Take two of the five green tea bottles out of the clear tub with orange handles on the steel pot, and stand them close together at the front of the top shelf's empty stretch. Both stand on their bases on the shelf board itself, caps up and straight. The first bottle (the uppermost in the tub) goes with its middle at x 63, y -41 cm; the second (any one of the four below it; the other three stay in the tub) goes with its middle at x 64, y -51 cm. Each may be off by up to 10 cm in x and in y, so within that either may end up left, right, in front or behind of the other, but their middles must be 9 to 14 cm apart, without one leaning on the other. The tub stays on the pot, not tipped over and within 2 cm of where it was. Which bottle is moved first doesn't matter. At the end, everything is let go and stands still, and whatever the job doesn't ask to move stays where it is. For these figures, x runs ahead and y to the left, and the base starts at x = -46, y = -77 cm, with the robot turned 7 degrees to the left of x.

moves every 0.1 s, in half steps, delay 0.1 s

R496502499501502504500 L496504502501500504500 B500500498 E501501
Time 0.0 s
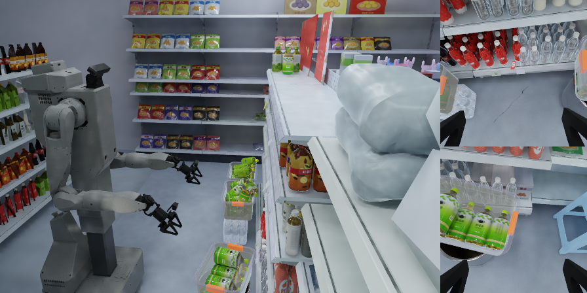C521 R448751609577562483488487402089e300719637 L468748752580560497487513402089e316719763 E500536

R490510501503502508500 L495504507501496506500
R480516499506504513500 L485510510498494512500
R473522497507506519500 L479514511496494517500
R464528499509508525500 L470522518497492525500
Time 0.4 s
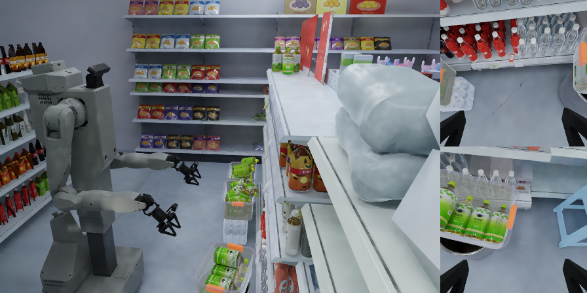C521 R445753608571568482487488402089e300719637 L465751752574567498488510401089e316719762 E500536

R458534499512510531500 L463530523498490531500
R441546495513510535500 L453538524496488533500
R474522499509506519500 L477516511496494519500
R463528493510506527500e494450269 L474514517499494524500e550456719
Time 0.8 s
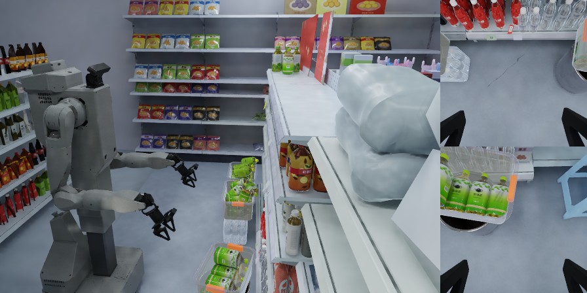C521 R438757610559579485483494402089e300718636 L457758754561579499492504400089e316718764 E500536

R444540469509512539500e507444257 L466518535502492532500e570448745
R425552467513514551500e521428255 L452532549502488546500e586432747
R408560474516516560500e532412264 L432542555501486556500e595414738
R393568469519518568500e539406283 L415556559501484568500e597406719
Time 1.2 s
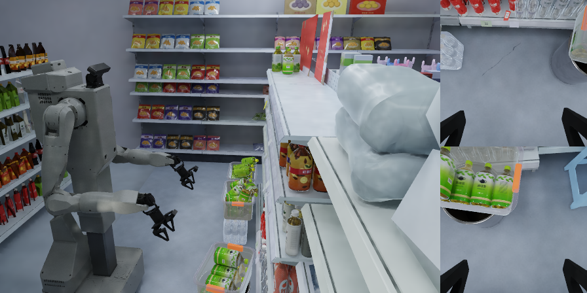C521 R436759611553584488480499402089e300714616 L455761753554584497494501400089e320715781 E500536

R378576461517520572500e536410312 L401568563502482574500e595406693
R368582459518520576500e534418340 L392576570502482578500e590410668
R363586467515518569500e521424362 L393576558504484574500e612384679
R362588477512516559500e515418367 L394572542504486566500e627366675
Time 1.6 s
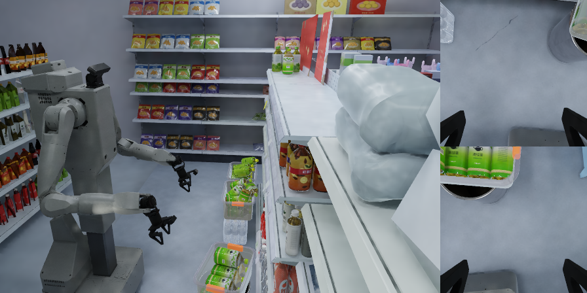C521 R427766611534594494475503403089e303706598 L447767752536593495497496400089e329708798 E500536

R386570478506512544500e512428388 L413558542507488554500e620372652
R399564485500510530500e499442413 L422550534510490543500e604394616
R418556490496508515500e486460441 L433546525512492533500e585418582
R441546499496504502500 L449538511511496523500e563444548
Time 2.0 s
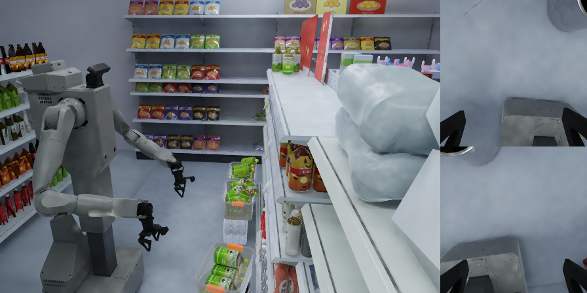C521 R407779612511599497468501405089e303697583 L432776749512599495499495400089e341697813 E500536

R451542514498500496500 L474526485507500507500e544474516
R444548531498498496500e476494489 L494514456503506496500
R434556535498500498500e476494489 L500508439501508492500
R456536518 L496508450498504496500e525500489
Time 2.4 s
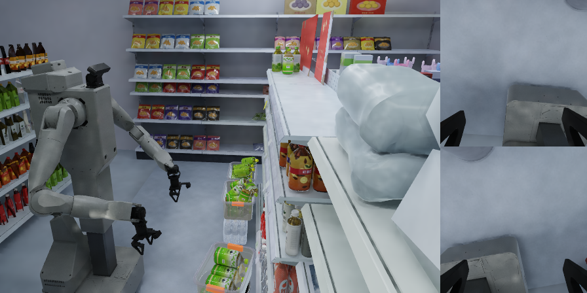C521 R399786617515599496467501406089e299695580 L426782745508600499497499400089e348692817 E500536

R472528504498502496500 L489512447498504496500e529496490
R469536512495500495500 L498510452501506494500
R451548525498500496500 L505508447503506490500
R451542525 L498508454499504494500
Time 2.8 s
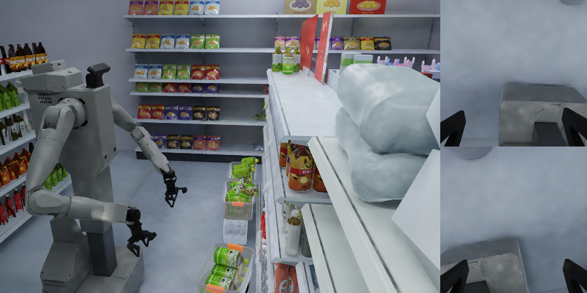C521 R394791619519598494466501406089e295694580 L422785734510599498492498400089e351693813 E500536

R462540521500498500500 L485514447498504498500e522506481
R472542514 L483520448499506496500e525506477
R473548512498500496500 L490518441501508494500
R475536509 L510502456499504494500
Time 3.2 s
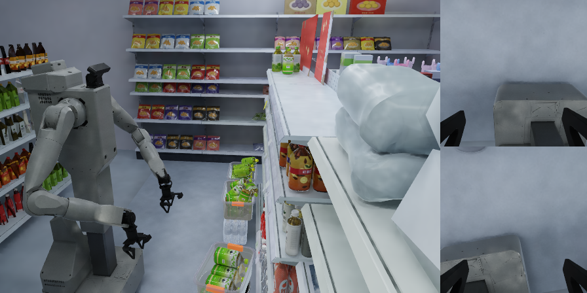C521 R388798623520598494467501406089e292696582 L416789724510599497486499401089e353695809 E500536

R473536512 L500508450499504496500
R485536506 L491516447501506494500
R488540504498502500500 L484524436501506494500e513520460
R492528501 L485514449e515512472
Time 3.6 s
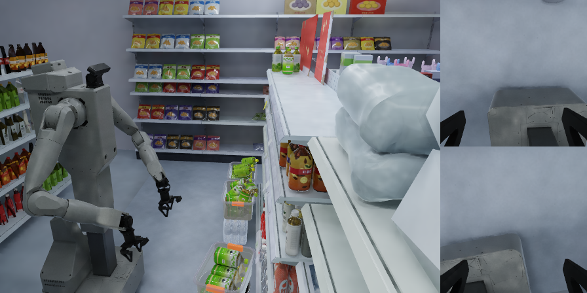C521 R383804625520598494467501406089e290697584 L415791714514599496482499402089e354698802 E500536

R494524503 L492512451498504498500
R496524499 L504512451499504494500
R498526496 L494518440501508492500
R498518500 L487512447499506496500
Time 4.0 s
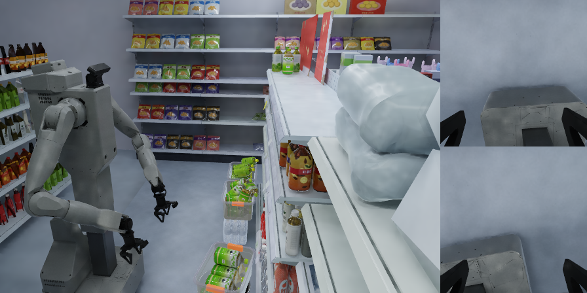C521 R382809625520598494466501406089e290699586 L411795703516599496477499403089e356701795 E500536

R500512500 L485514446498506498500
R502510500 L487520447499504496500
R502510498 L488524441501506494500
R500510498 L488514451
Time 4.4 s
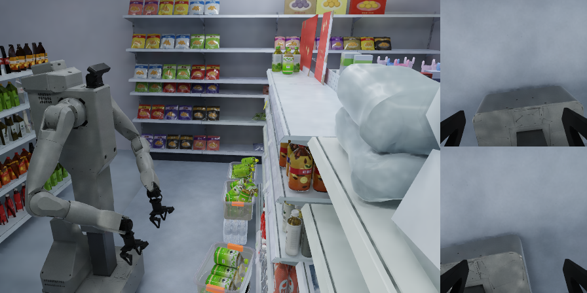C521 R383810626520598494466501406089e291699586 L407798694516599495473499404089e356704788 E500536

R498508500e493508509 L489518449497504496500
R498506498e493508509 L494528454499504496500
R498506500 L497528462501504496500
R492510501 L493526461
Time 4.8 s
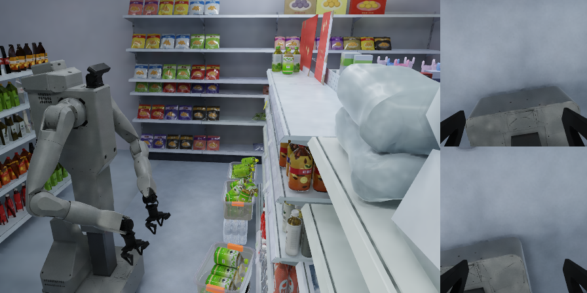C521 R384809625521598493465501406089e291700587 L403803685517598493469499405089e355707781 E500536

R496506501 L500524468499502496500
R500504498 L504528481
L502520488
L507516493
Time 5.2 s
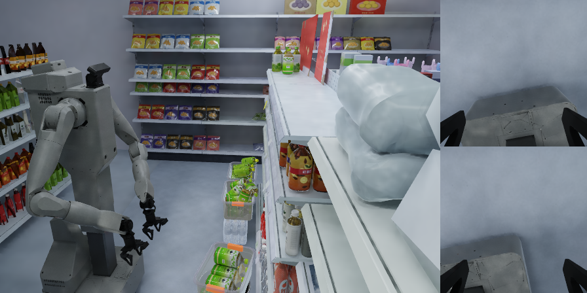C521 R383810626520598493466501406089e290700587 L400808679517598493467499406089e355709774 E500536

L510516497
L510516501
L508516501
L510512499
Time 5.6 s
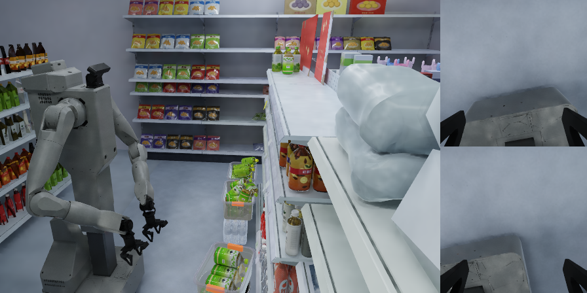C521 R383810626520598493466501406089e290700588 L400811678517598493467499406089e355709772 E500536

L508512499
L510512501
L510508501
Re493506507 L510504503
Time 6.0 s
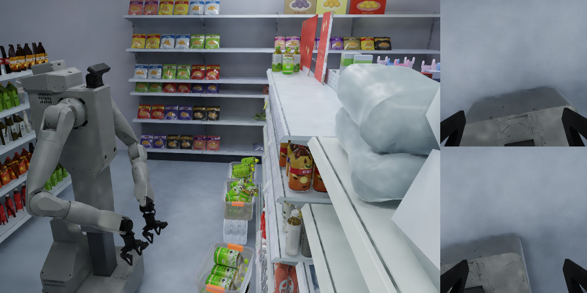C521 R383810626520598493466501406089e290700588 L400813678517598493467499406089e354709771 E500536

Re493506507 L510500501
R498504502 L510500501
R498504502 L510500501
L506500501
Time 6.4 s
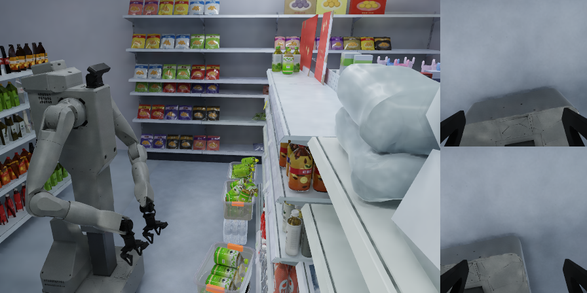C521 R383810625520598493466500406089e290700588 L401813678518598493467499405089e354709771 E500536

L506500501
L504502499
hold
hold
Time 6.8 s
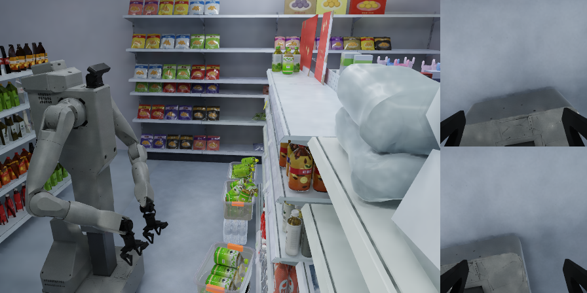C521 R383810626520598493466500406089e290700588 L401813678518598493468499405089e355709771 E500536

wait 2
B505500500
B510500500
B515500500
B518500500
B520500500
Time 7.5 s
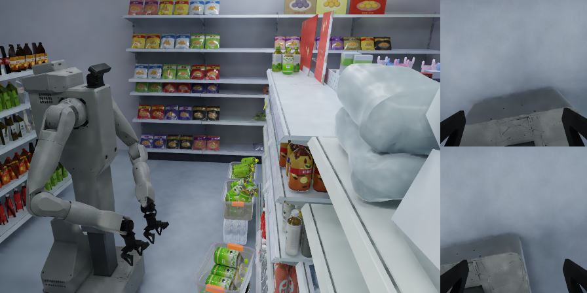C521 R384810625520598493466500406089e291700588 L403813678518598493468499405089e356709771 E500536

B521499500
B521499500
B521499500
B521499500
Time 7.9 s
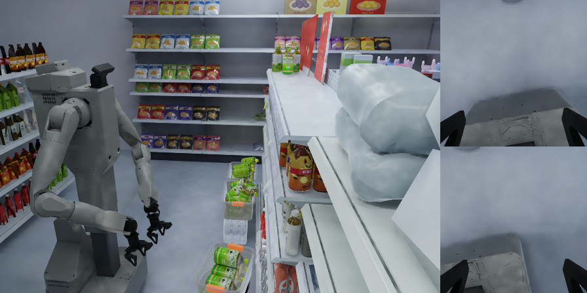C521 R390810625520598493466500406089e297700588 L408813677518598493468499405089e362709770 E500536

B521499500
B521499500
B521499500
B521499500
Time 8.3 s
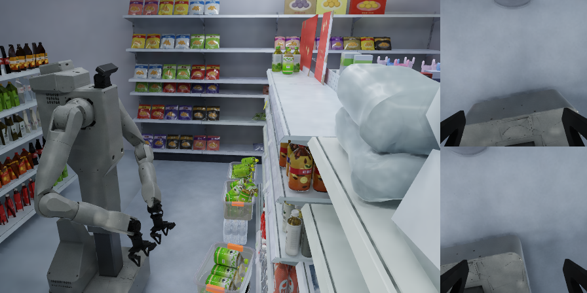C521 R395810624520598493466500406089e302700587 L414813677518598493468499405089e367709769 E500536

B520499500
B520499500
B520499500
B521499500
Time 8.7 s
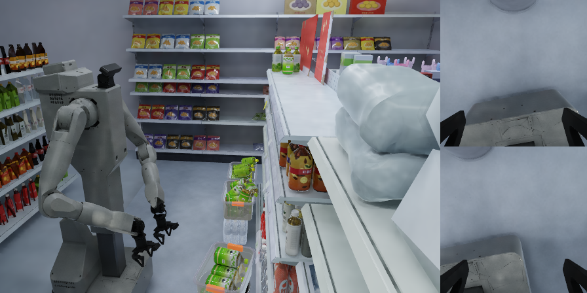C521 R400810623520598493466500406089e307700586 L418813676518598493468499405089e372709769 E500536

B521499500
B521499500
B521499500
B521499500
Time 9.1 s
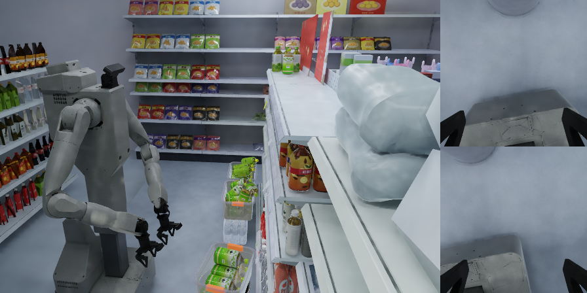C521 R404810623520598493466500406089e311700586 L423813675518598493468499405089e376709768 E500536

B521498500
B521498500
B521498500
B521499500
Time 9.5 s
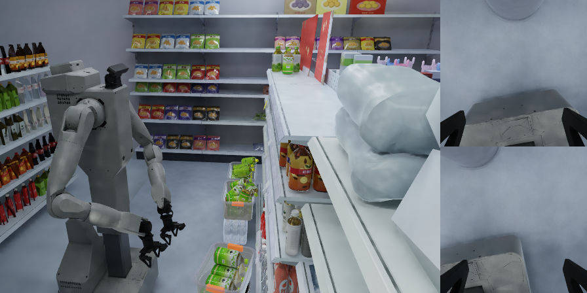C521 R410810622520598493466500406089e316700585 L428813675518598493468499405089e381709767 E500536

B521499500
B521499500
B521499500
B521499500
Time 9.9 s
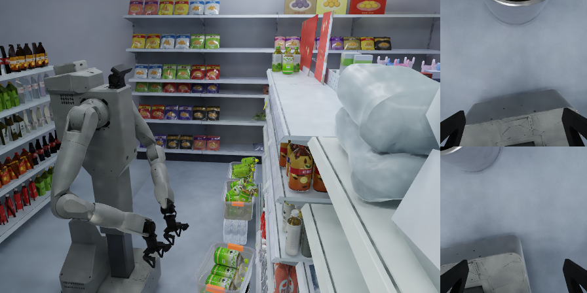C521 R415810621520598493466500406089e321700584 L433813674518598493468499405089e387709767 E500536

B520499500
B520499500
B520498500
B521498500
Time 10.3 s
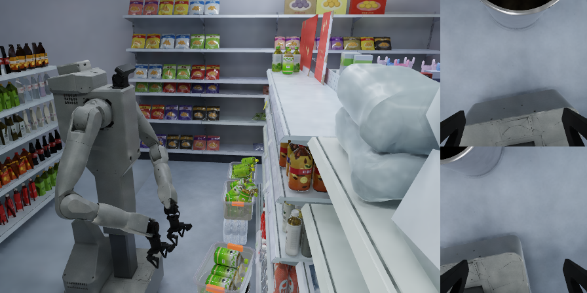C521 R420810621520598493466500406089e326700584 L438813673518598493468499405089e392709766 E500536

B521498500
B521499500
B521499500
B521499500
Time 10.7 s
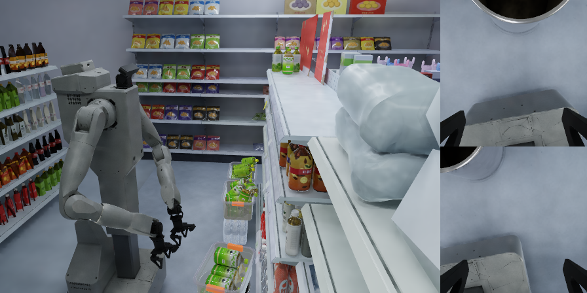C521 R425810620520598493466500406089e331700583 L443813672518598493468499405089e397709765 E500536

B521499500
B521499500
B521499500
B521499500
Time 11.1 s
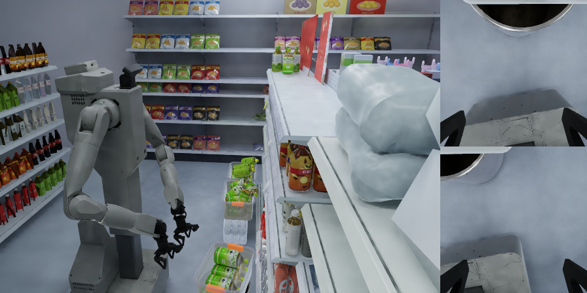C521 R430810619520598493466500406089e337700582 L449813672518598493468499405089e402709764 E500536

B521499500
B521498500
B521498500
B521498500
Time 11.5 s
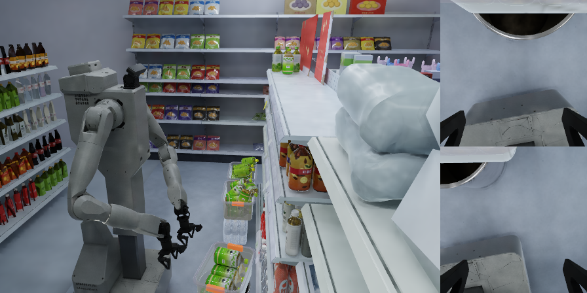C521 R435810618520598493466500406089e342700581 L453813671518598493468499405089e407709764 E500536

B520499500
B520499500
B520499500
B521499500
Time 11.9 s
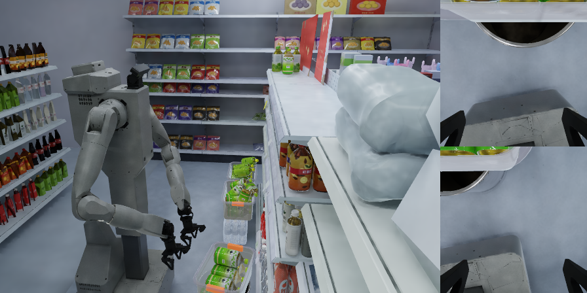C521 R440810618520598493466500406089e347700581 L458813670518598493468499405089e412709763 E500536

B521499500
B521499500
B521499500
B521498500
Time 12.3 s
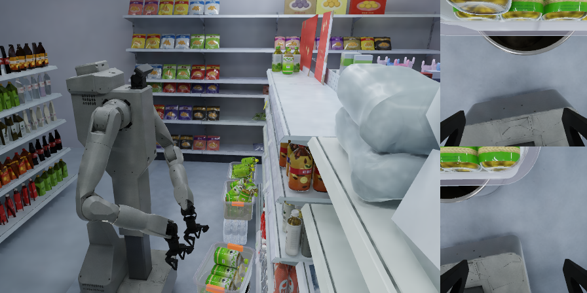C521 R445810617520598493466500406089e352700580 L463813670518598493468499405089e417709762 E500536

B521498500
B521498500
B521499500
B521499500
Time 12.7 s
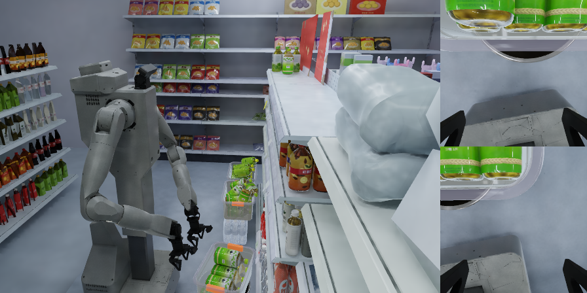C521 R450810616520598493466500406089e357700579 L468813669518598493468499405089e422709762 E500536

B521499500
B521499500
B521499500
B521499500
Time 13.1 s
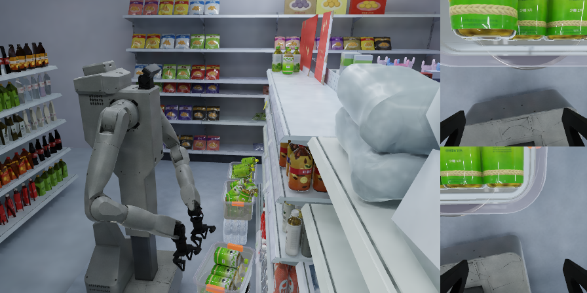C521 R455810616520598493466500406089e362700579 L473813668518598493468499405089e427709761 E500536

B520499500
B520498500
B520498500
B521498500
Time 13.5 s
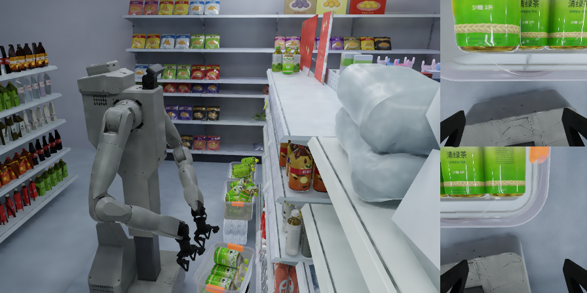C521 R460810615520598493466500406089e367700578 L478813667518598493468499405089e432709760 E500536

B521499500
B521499500
B521499500
B521499500
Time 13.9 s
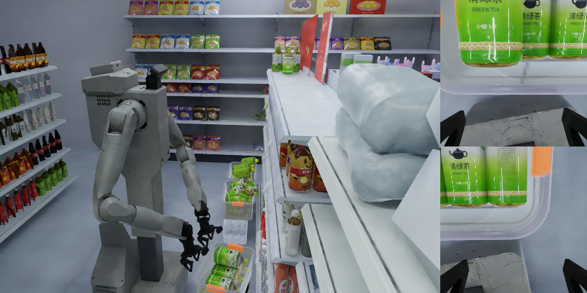C521 R465810614520598493466500406089e372700577 L483813667518598493468499405089e437709759 E500536

B521499500
B521499500
B521499500
B521499500
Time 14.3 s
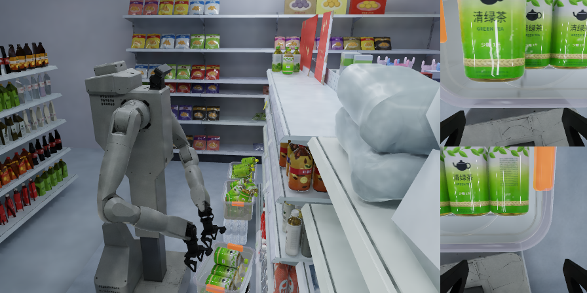C521 R470810613520598493466500406089e377700576 L489813666518598493468499405089e442709759 E500536

B521498500
B521498500
B521498500
B521499500
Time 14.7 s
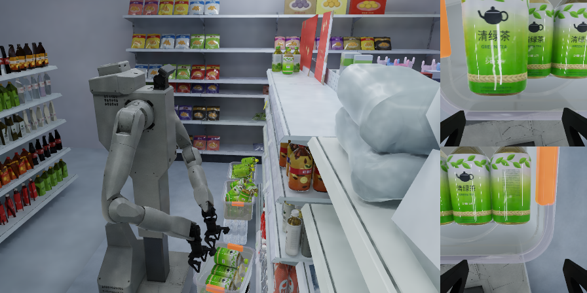C521 R475810613520598493466500406089e382700576 L494813665518598493468499405089e447709758 E500536

B521499500
B521499500
B520499500
B520499500
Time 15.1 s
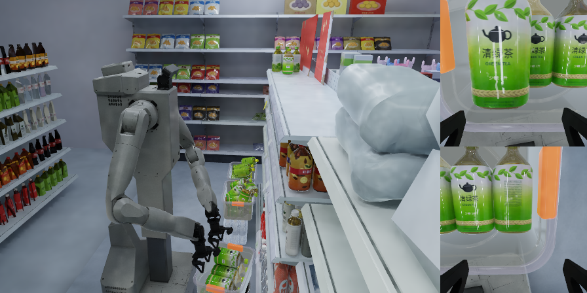C521 R480810612520598493466500406089e387700575 L499813665518598493468499405089e452709757 E500536

B520499500
B521499500
B521498500
B521498500
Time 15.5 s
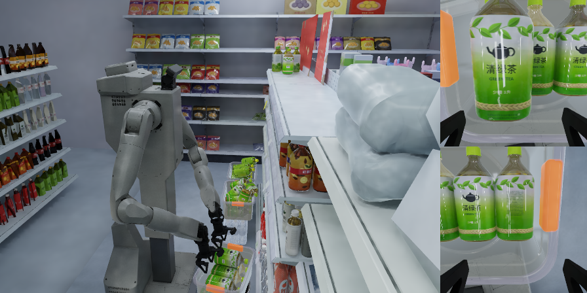C521 R485810611520598493466500406089e392700574 L504813664518598493468499405089e457709757 E500536

B521498500
B521499500
B521499500
B521499500
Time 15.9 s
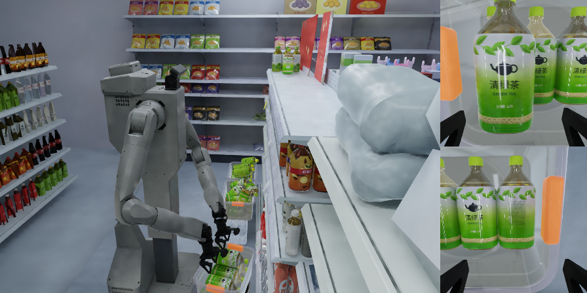C521 R490810611520598493466500406089e397700574 L509813663518598493468499405089e462709756 E500536

B521499500
B521499500
B521499500
B516499500
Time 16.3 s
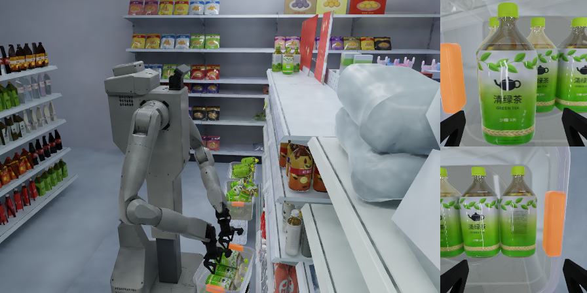C521 R495810610520598493466500406089e402700573 L514813662518598493468499405089e467709755 E500536

B511499500
B506499500
hold
hold
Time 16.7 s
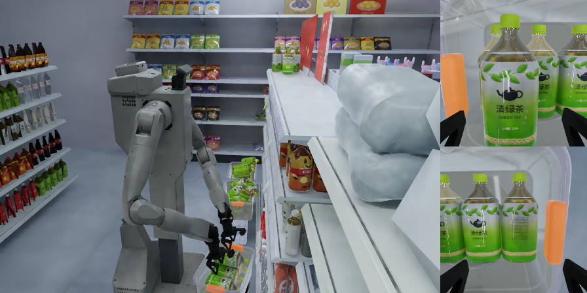C521 R498810610520598493466500406089e405700572 L517813662518598493468499405089e470709755 E500536

hold
L498510502500502500500
L497520504
L491540509500504500500
L487552510
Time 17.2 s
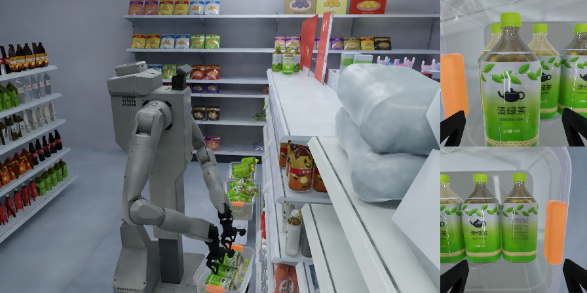C521 R498810610520598493466500406089e405700572 L517816663518598492467499406089e470709754 E500536

L489556509
L493554507502502500500
L494552501
L496548497e483512466
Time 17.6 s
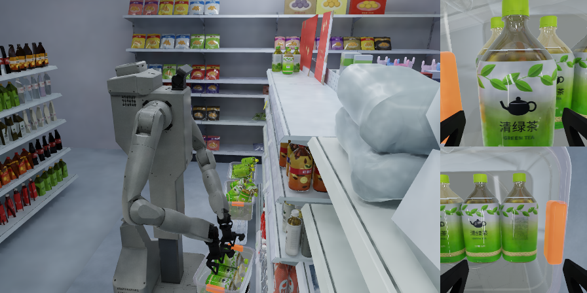C521 R498810610520598493466500406089e405700572 L516826665519598493465500406089e469710751 E500536

L499528494e485510478
L491524495
L492528501
L498530502
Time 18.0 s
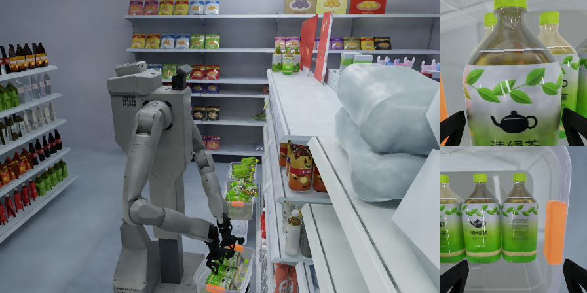C521 R498810610520598493466500406089e405700572 L515831664519598492465499406089e467711746 E500536

L500520500
L500516498
L500516500
L498520502
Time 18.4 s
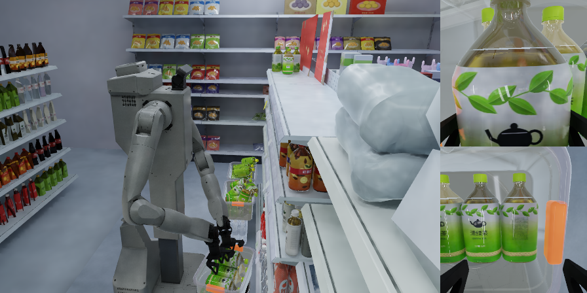C521 R498810610520598493466500406089e405700572 L515835664518598493465499406089e467712742 E500536

L498520502
L498514502
L501512506
L499512504
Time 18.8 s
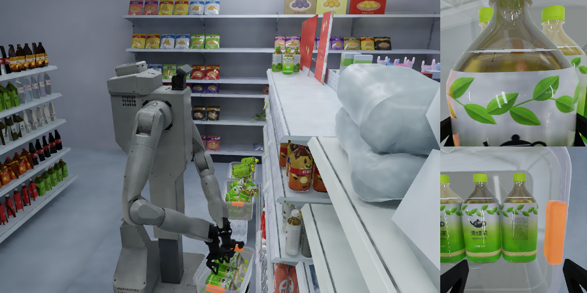C521 R498810610520598493466500406089e405700572 L515837663519598493465500406090e467712740 E500536

L499510504500500500478
L499508508500500500478
L499508506500500500481
L499508506500500500481
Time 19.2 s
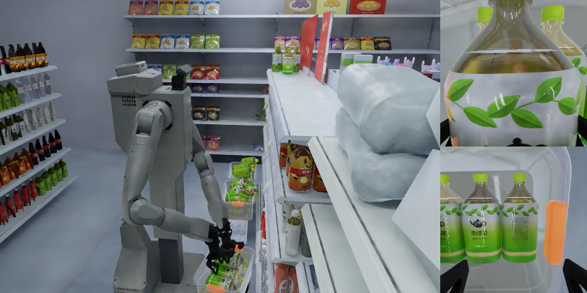C521 R498810610520598493466500406089e405700572 L515837663519598492465499406087e467712739 E500536

L499506506500500500482
L499506506
L499506504
L499506506
L499506506
L501506506
L499506506
L499506506
L501506506
L499506506
L499506506
L499506506
L499506506
L499506506
L499506506
R500502500500500500489 L501500504
R500502500500500500489 L504494501
R500502500500500500493 L508476499
L513458494
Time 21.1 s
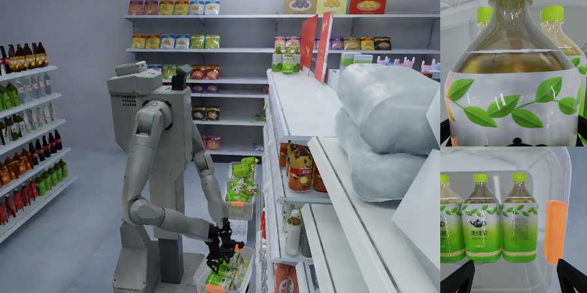C521 R498810610520598493466500406078e405700572 L515837663518598492465499406087e467712741 E500536

L513436488
L525414479
L526418470496500497490
R500502502 L521420475496500497490e496500533
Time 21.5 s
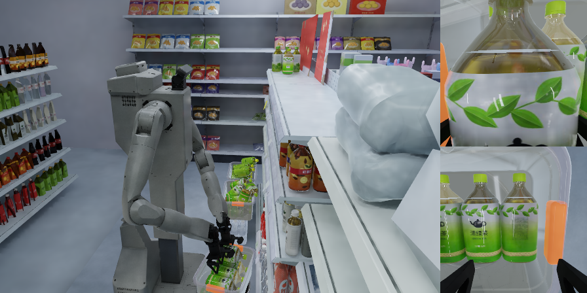C521 R498810610520598493466500406078e405700573 L514828666517598494465501406087e467711749 E500536

R500504502 L516416486e491500538
R501506506 L513412490495500495490
R507514523500500500509 L512424513495500491490
R513522537500500498509 L516430532494498487490
